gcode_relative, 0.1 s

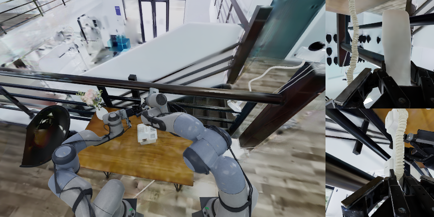R 703 163 288, 59 39 -71, -66 74 -15, 12. L 736 193 167, 42 -90 -13, 90 44 -7, 46. Camera -54 20 1126, 63 1 -77, -1 -100 -2

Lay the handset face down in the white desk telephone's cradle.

T1 G91 G1 X0.0 Y0.0 Z0.0 A0.0 B0.0 C0.0 S43.6
T2 G91 G1 X0.8 Y0.6 Z0.2 A-0.2 B0.1 C0.1 S5.0
